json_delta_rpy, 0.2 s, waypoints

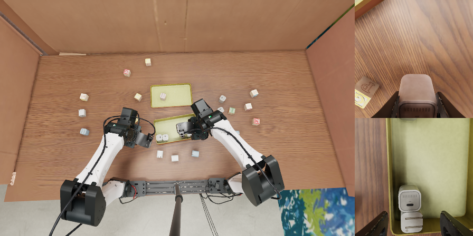R 254 -79 90, 5 30 -95, 99 13 9, 49. L 242 196 74, 13 -2 -99, -93 35 -12, 29. Camera 65 1 932, 29 -1 -96, -4 -100 0

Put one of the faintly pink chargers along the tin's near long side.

{"right": {"position": {"x": 8.5, "y": -39.3, "z": 27.3}, "rotation": {"roll": -4.5, "pitch": 0.5, "yaw": -3.0}, "grip": 0.61}, "left": {"position": {"x": 6.0, "y": -46.0, "z": 33.7}, "rotation": {"roll": -0.9, "pitch": 0.0, "yaw": 7.8}, "grip": 0.20}}
